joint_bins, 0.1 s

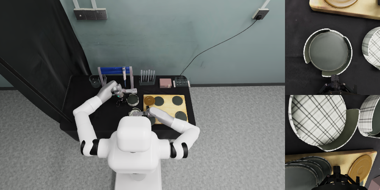R joints 41 37 -69 -107 -40 50 61, 416 -89 31, 46 12 -88, 85 22 47, 0. L joints -70 29 83 -68 -15 43 -58, 497 115 43, 6 -27 -96, -98 -20 0, 0. Camera -153 -29 1329, 49 -1 -87, 2 -100 2

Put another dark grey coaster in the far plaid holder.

127 130 128 125 127 130 128 0 128 128 128 128 128 128 128 0
